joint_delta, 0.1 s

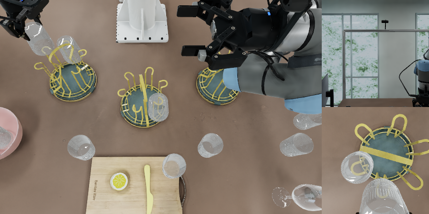R joints 38 -90 142 -110 116 -6, 286 -377 253, -6 -7 -100, 90 -43 -2, 67. L joints -60 -143 -68 -213 -127 -49, 565 52 542, -1 -100 0, -100 1 0, 88. Camera 834 -16 815, -40 9 -91, 7 100 7

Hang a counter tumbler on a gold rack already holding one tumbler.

R484483475548491516460 L500500500500500500499
